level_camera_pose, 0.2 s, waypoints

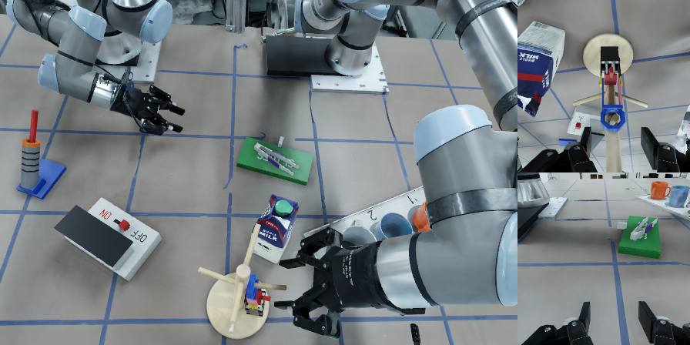R -155 722 578, 87 50 1, 1 0 -100, 56. L 80 513 111, -59 80 9, -15 0 -99, 56. Camera 772, 7 86 51, 100 -8 0
R461680395587550501501500400056 L520628278441580509485500401056

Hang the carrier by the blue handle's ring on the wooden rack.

done
